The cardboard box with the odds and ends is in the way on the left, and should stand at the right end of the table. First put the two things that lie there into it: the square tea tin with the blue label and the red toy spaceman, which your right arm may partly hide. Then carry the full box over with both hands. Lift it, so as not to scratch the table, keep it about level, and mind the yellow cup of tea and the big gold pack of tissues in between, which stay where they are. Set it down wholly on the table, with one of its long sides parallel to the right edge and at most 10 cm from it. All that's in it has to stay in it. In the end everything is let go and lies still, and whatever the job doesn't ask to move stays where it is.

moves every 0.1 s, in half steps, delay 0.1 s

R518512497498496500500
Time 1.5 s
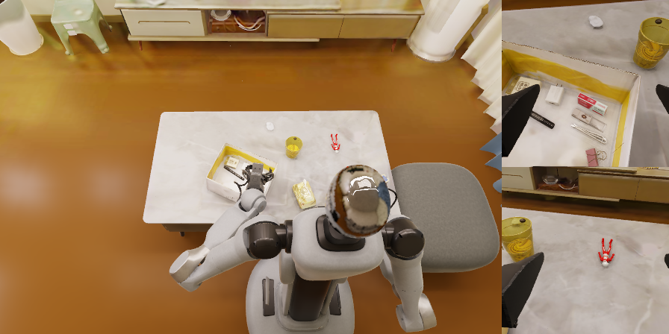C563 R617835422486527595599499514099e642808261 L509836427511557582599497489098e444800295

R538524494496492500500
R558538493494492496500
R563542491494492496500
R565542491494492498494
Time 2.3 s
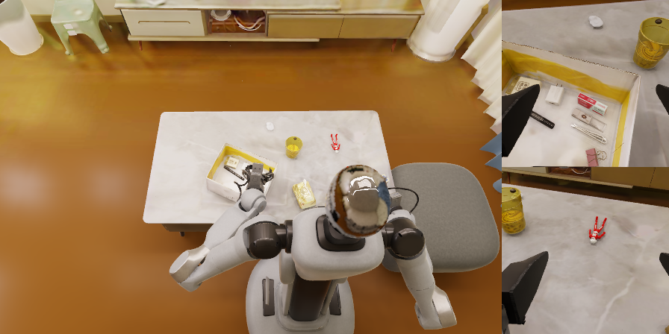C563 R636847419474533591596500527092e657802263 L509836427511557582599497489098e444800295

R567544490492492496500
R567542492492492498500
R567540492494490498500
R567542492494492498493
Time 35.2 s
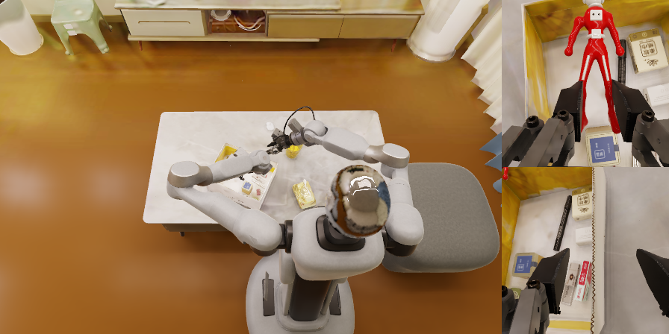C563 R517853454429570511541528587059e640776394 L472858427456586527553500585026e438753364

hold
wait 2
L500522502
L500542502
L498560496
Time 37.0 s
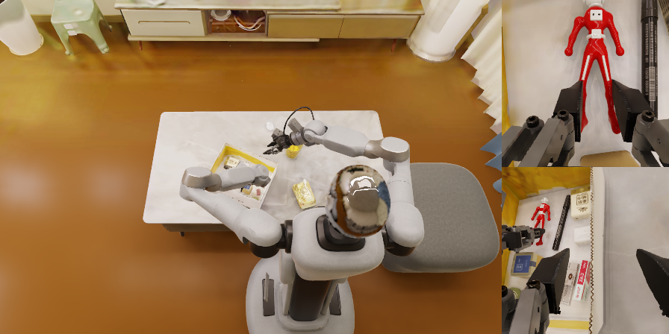C563 R517853454429570511541528586059e638768397 L472892428457586528554500584026e446772369

L498508500500500500521e497516488
L498502500500500500517e495512488
L496504494500500500505
R496500498 L496482496
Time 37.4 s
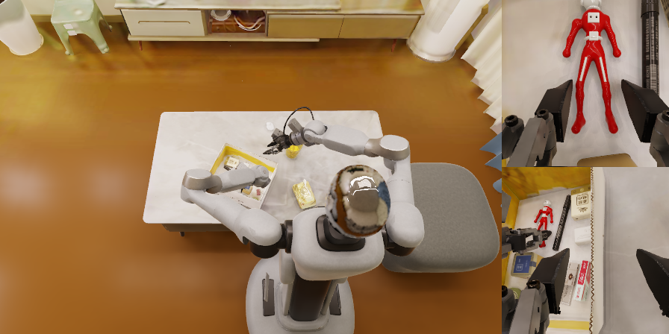C563 R517853454430570511541528587059e638765398 L472893428457586529554499584045e446774368

R492502498 L500462496
R488504497 L502440498502500496500
R488506495e486490505 L502430494502500492500
R492504496e488488505 L502442492502500492500e470480464
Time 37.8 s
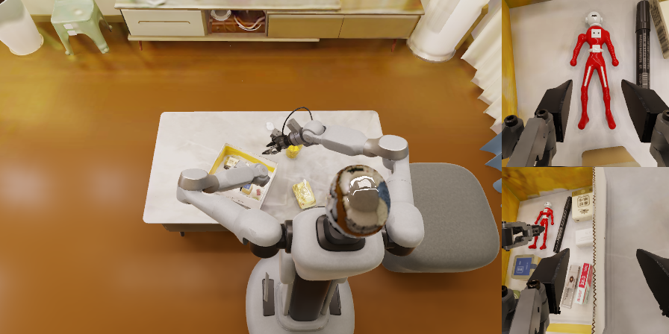C563 R515853453429570511541528587059e637765399 L471885427458586529553498585045e442770365

R494506498 L506442492505500490505e470484460
R490504499 L505436486503498488505
R486504497 L505434488505498490500
R488506495 L507432490507500488505
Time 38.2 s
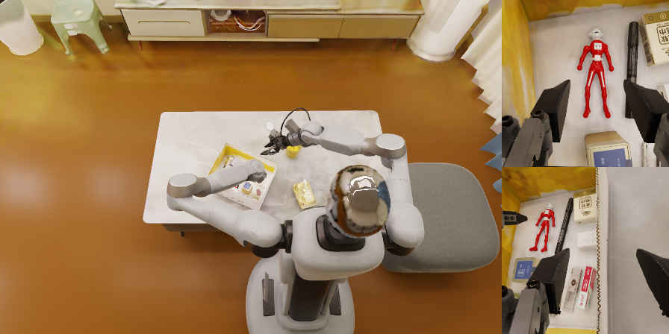C563 R513854453430570511541528587059e634764399 L471872426463588531552492585050e435764357

R486508495 L503432482507500486500
R488506497 L503436488507498486500
R486506497 L505450472509498480500
R486506497e486496503 L502460462513498475500
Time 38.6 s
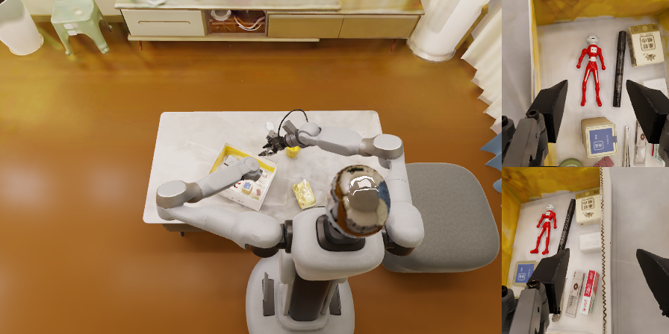C563 R511855453430570511541528587059e632765400 L471859423471589535549482586054e429758345

R488504495e488492503 L500478466509498482500
R494504498 L504494470507500486500
R496502502 L502500468507498482500
R494502500 L496502464507496484500
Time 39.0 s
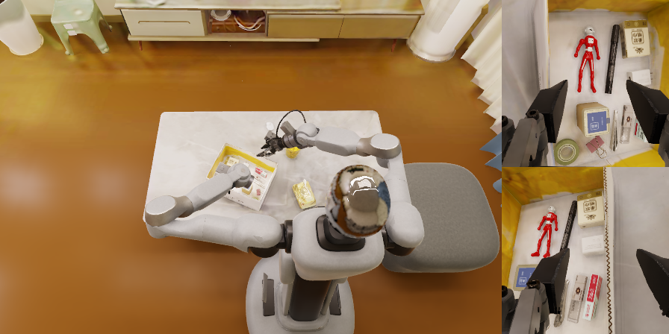C563 R508856452430570511541528587059e630764400 L471856417483590541544470585054e425754330

R496502498 L499500476507500488500
R496504498 L501504478503500490500
R496504498 L499506480502498492500
R496504496 L501506480502500492500
